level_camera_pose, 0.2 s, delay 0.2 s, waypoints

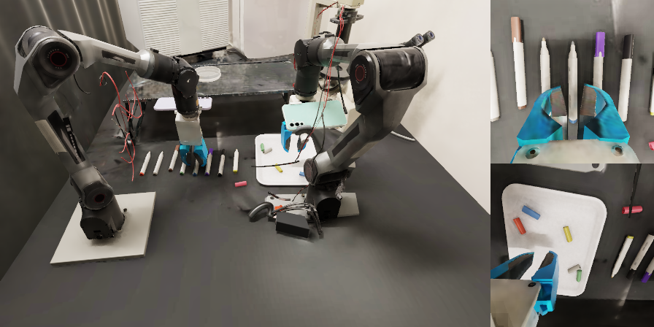R 139 510 711, -3 99 12, -100 -3 -5, 26. L -156 550 695, 0 98 22, 100 0 -1, 28. Camera 569, -1 62 78, 100 1 0
R535627428497599512400497495026 L461637424500598522600500499028

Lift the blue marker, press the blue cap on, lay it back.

R535627428496599513400497496027 L460640424499597523600501500000
